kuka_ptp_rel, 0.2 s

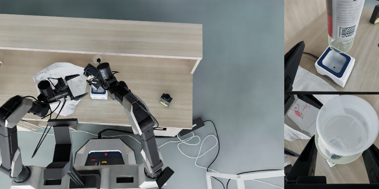R joints 33 107 -84 4 9 -21, 427 -45 283, 48 62 -62, 79 -61 0, 56. L joints -28 118 -49 -64 -34 17, 403 22 224, 42 -88 -20, -90 -43 1, 106. Camera -12 -284 1489, 27 -1 -96, -3 -100 0

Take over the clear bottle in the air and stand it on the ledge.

R: PTP_REL {A1 0.02, A2 -0.17, A3 0.36, A4 -0.46, A5 0.16, A6 -0.11}
R: GRIP(15.5)
L: PTP_REL {A1 -2.39, A2 4.59, A3 -6.66, A4 0.10, A5 1.83, A6 -1.09}
